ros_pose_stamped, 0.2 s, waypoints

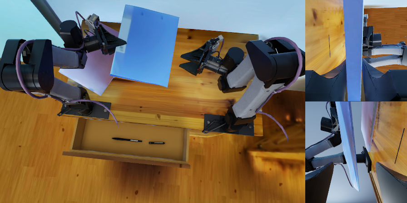R 235 -86 103, 36 93 -9, -5 -8 -100, 70. L 264 171 136, 51 -85 -13, -1 -16 99, 22. Camera -136 1 768, 26 3 -97, 12 -99 0
right_pose: {position: {x: 0.2346, y: -0.0859, z: 0.1026}, orientation: {x: -0.725, y: 0.140, z: -0.117, w: 0.664}}
right_gripper: {position: 0.0703}
left_pose: {position: {x: 0.2637, y: 0.1714, z: 0.1355}, orientation: {x: 0.733, y: 0.169, z: 0.201, w: 0.627}}
left_gripper: {position: 0.0217}

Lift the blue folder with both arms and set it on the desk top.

right_pose: {position: {x: 0.2346, y: -0.0859, z: 0.1027}, orientation: {x: -0.725, y: 0.140, z: -0.117, w: 0.664}}
right_gripper: {position: 0.0708}
left_pose: {position: {x: 0.2625, y: 0.1637, z: 0.1298}, orientation: {x: 0.730, y: 0.188, z: 0.178, w: 0.632}}
left_gripper: {position: 0.0000}
